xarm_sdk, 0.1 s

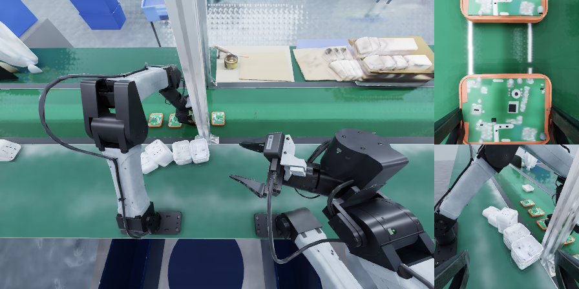R 150 -50 256, 31 92 -24, 95 -30 5, 78. L 447 123 15, 0 -40 -92, -100 -3 1, 77. Camera 52 -1 554, 42 1 -91, 2 -100 -1
right.set_servo_cartesian([150.2, -49.9, 256.3, 168.0, -75.7, 83.8])
right.set_gripper_position(679)
left.set_servo_cartesian([447.2, 123.3, 14.7, 179.1, -23.7, -88.2])
left.set_gripper_position(664)

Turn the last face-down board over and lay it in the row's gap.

right.set_servo_cartesian([150.3, -49.8, 256.2, 168.7, -75.7, 83.2])
right.set_gripper_position(680)
left.set_servo_cartesian([445.3, 122.3, 12.2, 178.2, -24.5, -87.8])
left.set_gripper_position(541)
